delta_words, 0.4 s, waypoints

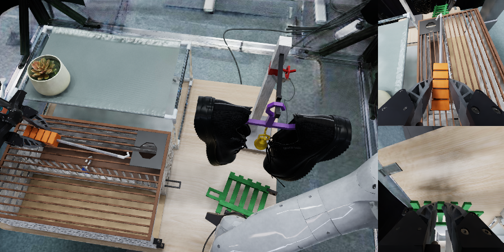R 131 861 170, 18 90 39, -92 2 39, 14. L -358 690 328, 48 88 -1, -25 13 -96, 29. Camera 928, 0 89 46, 100 0 0

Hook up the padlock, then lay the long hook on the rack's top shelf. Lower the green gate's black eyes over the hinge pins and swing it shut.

R left 25 up 85 near 29 tipnear 10 cw 22 tipleft 9 close 14 L right 12 up 58 away 74 tipaway 25 cw 18 tipleft 6 close 29
